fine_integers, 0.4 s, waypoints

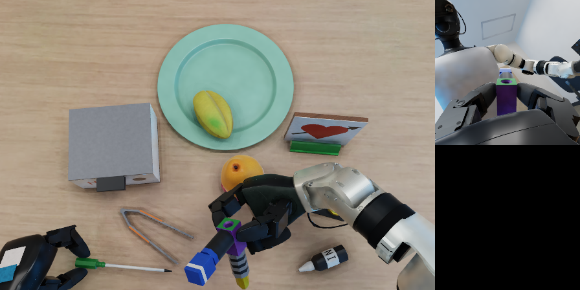R 184 4 164, -60 58 55, 26 80 -55, 23, tips -7 65 133, -8 96 127, -46 39 61. L 150 236 44, -3 -50 -87, 100 -7 1, 14, tips 1 75 122, 2 95 128, 44 45 57. Camera 145 10 728, 27 1 -96, -1 -100 -2
18356,353,16420,-6655,-7276,-394,2308,-705,6484,13330,-808,9588,12737,-4626,3932,6077,15017,23643,4367,20019,18596,-5243,1351,119,7454,12247,169,9500,12810,4402,4535,5721

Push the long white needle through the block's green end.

18366,341,16411,-6652,-7268,-394,234,-704,6539,13302,-827,9659,12757,-4626,3932,6076,20728,21055,9892,24574,15311,-5037,0,138,7365,12274,172,9511,12814,4402,4535,5718
